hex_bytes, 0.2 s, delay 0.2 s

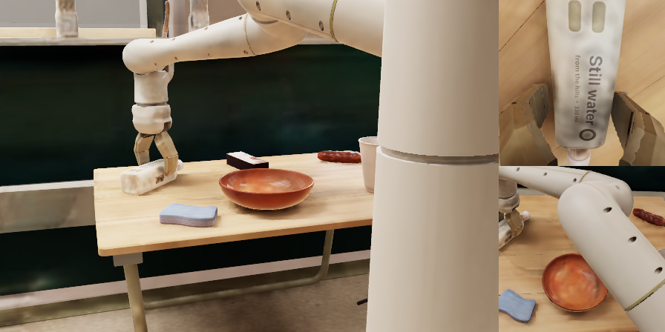R -232 305 1233, 1 100 1, -92 1 40, 111. Camera 345, 0 24 97, 100 0 0

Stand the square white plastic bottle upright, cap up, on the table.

7F97F97F780080080036F
